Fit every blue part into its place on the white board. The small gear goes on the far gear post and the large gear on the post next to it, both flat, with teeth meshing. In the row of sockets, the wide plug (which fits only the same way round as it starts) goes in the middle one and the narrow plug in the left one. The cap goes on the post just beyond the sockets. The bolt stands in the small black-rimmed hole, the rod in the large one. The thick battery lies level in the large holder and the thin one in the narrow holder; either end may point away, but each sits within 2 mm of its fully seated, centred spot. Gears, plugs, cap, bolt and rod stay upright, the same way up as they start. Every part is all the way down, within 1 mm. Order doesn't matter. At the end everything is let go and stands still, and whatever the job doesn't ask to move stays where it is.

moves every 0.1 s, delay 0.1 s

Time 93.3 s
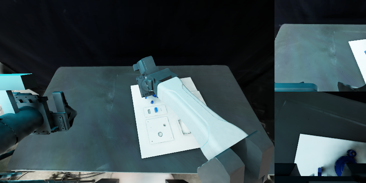C559 R509623320484585550595500531027 L440577276498566575600501502074

R499517499497500499500
R499517498497499499500
R499517498497499499500
R499514498
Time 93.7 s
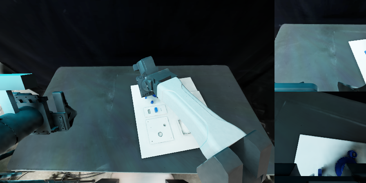C559 R509625320485586549595500531027 L440577276498566575600501502074

R499508499
R500503500
hold
hold
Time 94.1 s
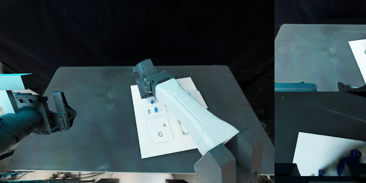C559 R509627319485587547595500531027 L440577276498566575600501502074

hold
hold
R500500500500501500473
R500500500500501500473
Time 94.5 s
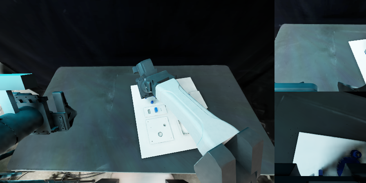C559 R509627319485587547595499532012 L440577276498566575600501502074

R500500500500501500488
R501500500500501500494
R501500500500501500494
R501500500500500499494
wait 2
R499480501503500501494
R499460503507500503494
R498442503509502504494
R497424503511503505494
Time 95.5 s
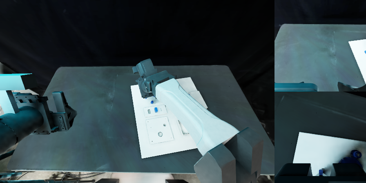C559 R509627319485587547595499532007 L440577276498566575600501502074

R496426506512503505494
R498431495512505505494
R504444478508506504494
R507458472504506503494
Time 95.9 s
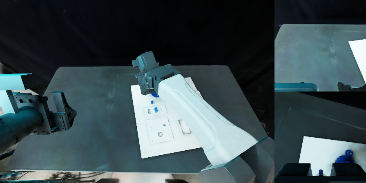C559 R509613317484584552596500529007 L440577276498566575600501502074

R509476467502507502494
R510490464502508501494
R513498458500509500494
R509492469501507500494
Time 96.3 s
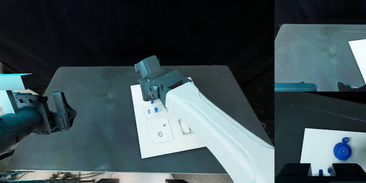C559 R511614305487585551597500524007 L440577276498566575600501502074

R507494480503506501494
R506496488504505502494
R507501487502505501494
R506501488501504500494
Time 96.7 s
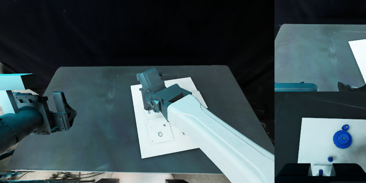C559 R513618299490586551598500520007 L440577276498566575600501502074

R504498492502503501494
R502494496503502501494
R502493497503502501494
R502493498503502501494
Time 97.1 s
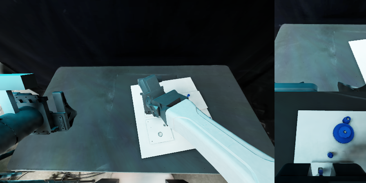C559 R513622298491586550598500519007 L440577276498566575600501502074

R503495497502501500494
R503496497
R503497498501501500494
R503496497
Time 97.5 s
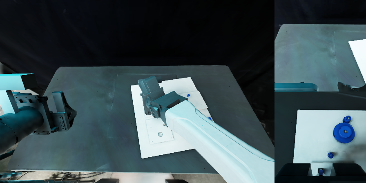C559 R513623298491586550598500519007 L440577276498566575600501502074

R502496497
R503496497
R503496497
R502496497
R503496497
R502494498
R501493500
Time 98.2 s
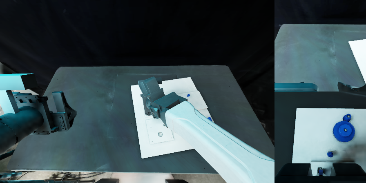C559 R514625297492587549598499518007 L440577276498566575600501502074

R500491501
R500491501
R499492501
R500495501
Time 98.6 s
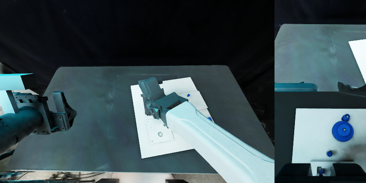C559 R514623297491586551598499518007 L440577276498566575600501502074

hold
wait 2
R499504499
R497506499499501499494
R497507498
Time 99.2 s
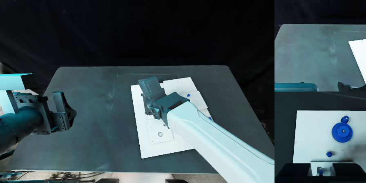C559 R514622297491585551598500517007 L440577276498566575600501502074

R498508498
R499511499
R501510499
R501511499
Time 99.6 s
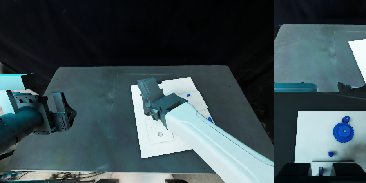C559 R513622297491585552599500517007 L440577276498566575600501502074

R501511498497500499494
R501510499
R501510499
R501510499
R501509499
R501509499
R501509499
R500507499
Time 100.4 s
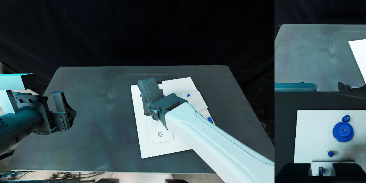C559 R513624297492586551599499517007 L440577276498566575600501502074

R500503500
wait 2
R499501501
R500504501
R500504501
R500505501499500499494
R500505502
R500505503500500500494
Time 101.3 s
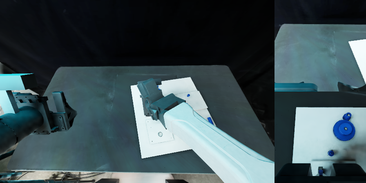C559 R513625296493586550599499517007 L440577276498566575600501502074

R498505503
R496506501
R498506503
R500506504
R499506504
R496506503
R497506503
R499507504
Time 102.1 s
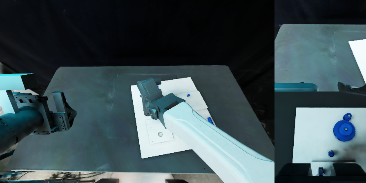C559 R513625297493586550599499517007 L440577276498566575600501502074

R499509503
R499512502
R500511501
R500507499
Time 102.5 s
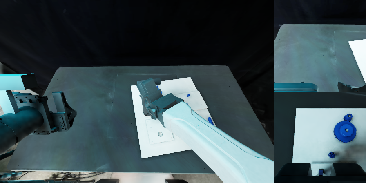C559 R513627297493587550599498517007 L440577276498566575600501502074

hold
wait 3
R500501500500500500521
R500501500500500500521
R501501500500500500518
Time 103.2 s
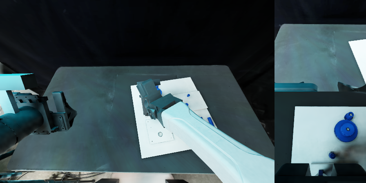C559 R513627298493586550599498517029 L440577276498566575600501502074

R501501499
hold
hold
hold
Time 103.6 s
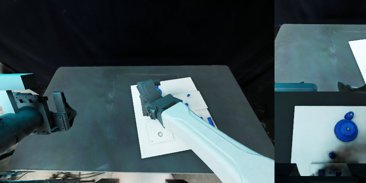C559 R513628297493587550599498517028 L440577276498566575600501502074

R499482501503500502500
R498466503507500504500
R498462503507500504500
R498458503508500504500
R503450510508500504500
R508444516508500504500
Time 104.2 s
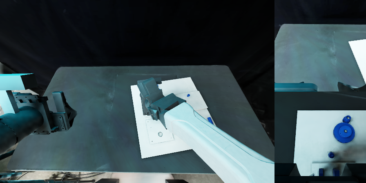C559 R513622297492585552599499517028 L440577276498566575600501502074

R519451522506500503500
R531458529506500503500
R535468526505499501500
R537477523502498500500
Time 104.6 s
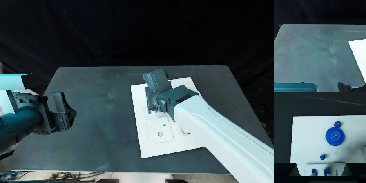C559 R522617302492586551599501514028 L440577276498566575600501502074

R534482522501497499500
R535487524500496499500
R525493519500497499500
R527496517499497499500
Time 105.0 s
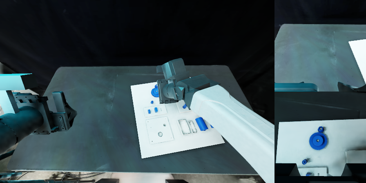C559 R533615307493587549599500513028 L440577276498566575600501502074

R530494518499496499500
R536490522500496499500
R542488524501497498500
R543489524501497498500
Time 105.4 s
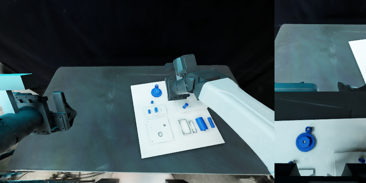C559 R544616311494589544599500514028 L440577276498566575600501502074

R541491523500497498500
R540492523500496498500
R539493522501496499500
R534493520502496499500
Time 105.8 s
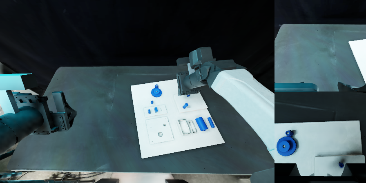C559 R557616316495591541599500514028 L440577276498566575600501502074

R528496515501497499500
R522499512501497499500
R517500510501497499500
R515500509501497499500
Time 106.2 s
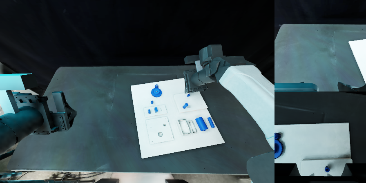C559 R564618319494592539599500515028 L440577276498566575600501502074

R512499507
R509499506
R507500504501498499500
R506503502
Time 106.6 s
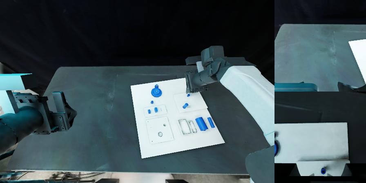C559 R566619320494592540599500516028 L440577276498566575600501502074

R506506500
R506507500
R506507498
R506504499
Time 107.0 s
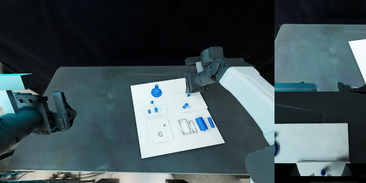C559 R566620320494592539599499516028 L440577276498566575600501502074

R506502500
R506501500
R506501500
R505501500
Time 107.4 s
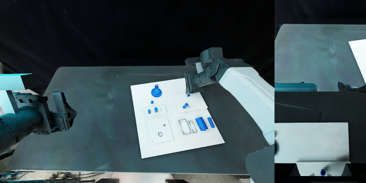C559 R567621320494592539599499517028 L440577276498566575600501502074

R503501500
hold
hold
hold
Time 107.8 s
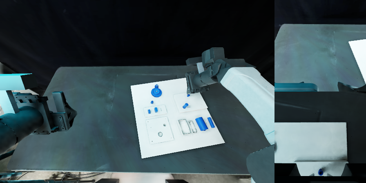C559 R568621320494592539599499517028 L440577276498566575600501502074

R500505500498500500500
R500508500497500500500
R500510501497500500500
R501507503498500500500
R501501505
